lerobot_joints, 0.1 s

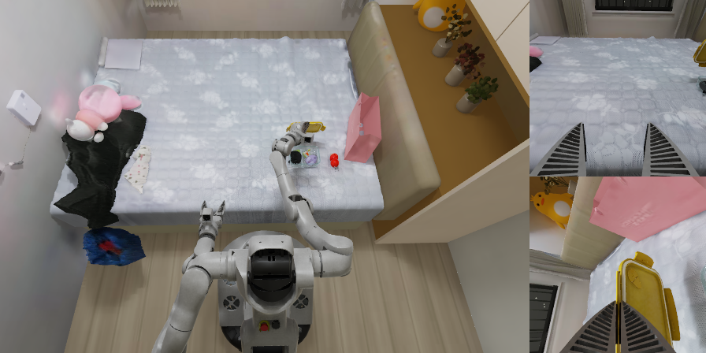R joints -7 20 -1 -47 56 38 -41, 822 -240 250, 76 -49 -43, -50 -1 -87, 3. L joints 116 20 -14 -164 -31 36 20, 361 259 210, 87 0 -50, 1 -100 1, 86. Camera -153 39 1501, 46 -2 -89, -2 -100 2
{"right_j1.pos": -6.5, "right_j2.pos": 20.2, "right_j3.pos": -1.1, "right_j4.pos": -47.0, "right_j5.pos": 55.8, "right_j6.pos": 38.2, "right_j7.pos": -41.2, "right_grip.pos": 2, "left_j1.pos": 116.4, "left_j2.pos": 20.3, "left_j3.pos": -13.9, "left_j4.pos": -164.3, "left_j5.pos": -30.8, "left_j6.pos": 35.7, "left_j7.pos": 19.6, "left_grip.pos": 71}

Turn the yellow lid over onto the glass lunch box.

{"right_j1.pos": -12.1, "right_j2.pos": 20.8, "right_j3.pos": -1.4, "right_j4.pos": -50.1, "right_j5.pos": 57.5, "right_j6.pos": 39.6, "right_j7.pos": -34.9, "right_grip.pos": 0, "left_j1.pos": 116.4, "left_j2.pos": 20.3, "left_j3.pos": -13.9, "left_j4.pos": -164.3, "left_j5.pos": -30.8, "left_j6.pos": 35.7, "left_j7.pos": 19.6, "left_grip.pos": 72}
